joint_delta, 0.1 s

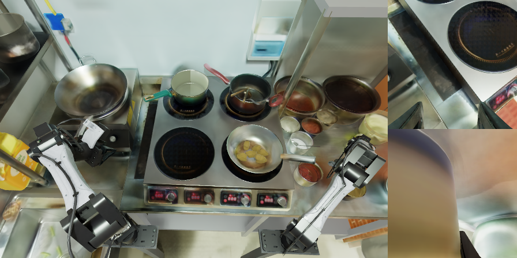R joints -44 159 122 -50 36 -95, 299 -724 69, -38 -46 -81, 77 -64 0, 10. L joints 43 75 76 -81 44 74, 247 370 407, 57 -42 -71, -58 -81 1, 47. Camera -131 45 1083, 57 3 -82, 4 -100 -1

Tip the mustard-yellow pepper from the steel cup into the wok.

R500499499501500500490 L500500500500500500499
